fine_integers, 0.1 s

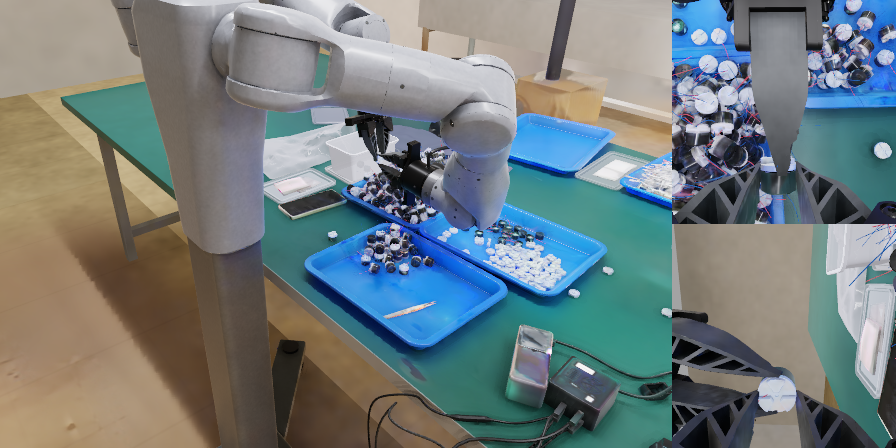R 381 -16 163, -1 100 1, 0 1 -100, 18. L 383 2 170, -1 -28 -96, -100 0 1, 18. Camera -391 -798 651, 55 66 -51, 77 -63 0
38124,-1633,16255,-15643,-73,106,1801,38320,217,16959,20660,-20592,2870,1813

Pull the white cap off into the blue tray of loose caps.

38332,-2454,16108,-15709,-1,36,0,38501,1201,16869,20832,-20696,2745,0
